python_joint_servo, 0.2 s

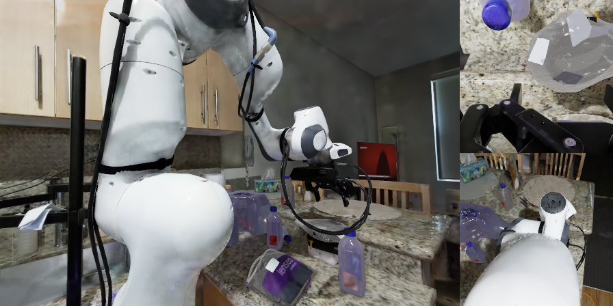R joints 16 -4 -16 -138 -2 160 3, 592 4 236, 43 0 -90, 0 100 1, 88. Camera -80 -289 404, 61 79 3, 79 -61 -3
arm.servo_j([0.285, -0.068, -0.282, -2.402, -0.033, 2.795, 0.045])
arm.gripper.move(0.088)

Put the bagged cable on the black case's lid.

arm.servo_j([0.286, -0.063, -0.282, -2.397, -0.032, 2.800, 0.045])
